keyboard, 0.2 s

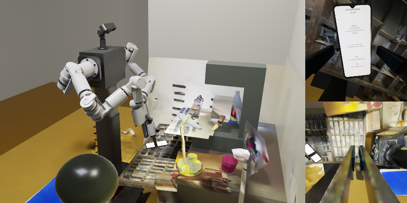R -35 700 1362, 19 98 -8, -35 0 -94, 8. L 20 953 1735, 28 96 -5, 10 -8 -99, 93. Camera 742, 0 34 94, 100 0 0

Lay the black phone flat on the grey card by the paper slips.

R> x2 L> d1 f1
